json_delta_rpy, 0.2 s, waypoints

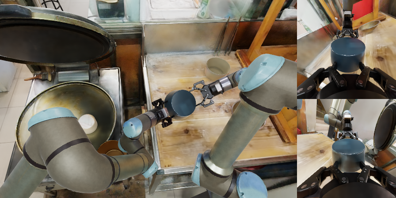R 491 -412 84, 2 88 -48, 88 22 43, 80. L 458 -273 80, 43 -76 -49, -88 -22 -42, 80. Camera 6 1 940, 52 -17 -83, -25 -97 5

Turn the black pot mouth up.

{"right": {"position": {"x": -0.5, "y": 2.3, "z": 8.6}, "rotation": {"roll": 1.8, "pitch": -6.3, "yaw": 0.0}}, "left": {"position": {"x": -0.2, "y": -1.0, "z": 12.4}, "rotation": {"roll": 1.3, "pitch": -6.6, "yaw": -0.2}, "grip": 0.91}}
